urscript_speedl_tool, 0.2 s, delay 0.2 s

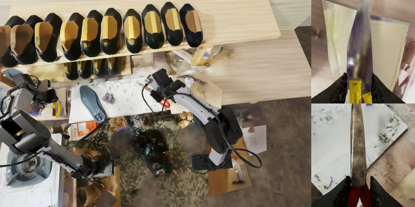R -4 802 311, -36 89 27, 63 1 78, 27. L -583 840 286, -10 97 20, 95 3 31, 31. Camera 878, 0 96 30, 100 0 0

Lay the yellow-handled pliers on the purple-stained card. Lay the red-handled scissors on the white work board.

speedl(in_tool([0.072, -0.070, 0.048, 0.06, 0.02, -0.09]), a=5) # right
rq_move(255) # right
speedl(in_tool([-0.001, 0.003, 0.001, 0.00, 0.00, 0.00]), a=5) # left
rq_move(255) # left
